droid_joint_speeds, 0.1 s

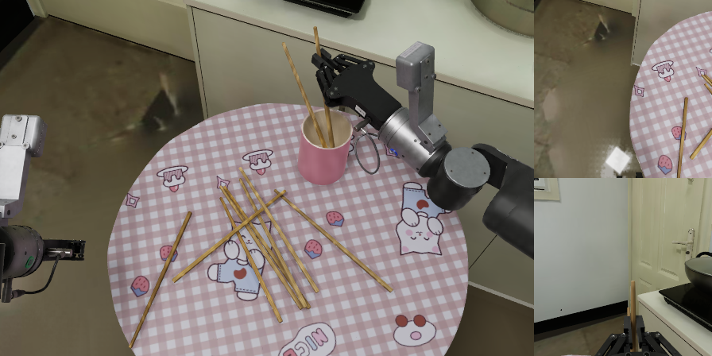R joints 42 43 -60 -77 58 -18 -1, 652 -132 242, 87 49 9, 49 -87 -1, 5. L joints -81 65 93 -102 -115 49 33, 491 270 131, 41 -12 -91, -26 -96 1, 15. Camera 122 73 823, 51 -12 -85, -23 -97 0

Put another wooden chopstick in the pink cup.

[-0.04, -0.01, -0.01, 0.06, 0.00, -0.07, 0.05, 1.00, 0.00, 0.00, 0.00, 0.00, 0.00, 0.00, 0.00, 0.79]
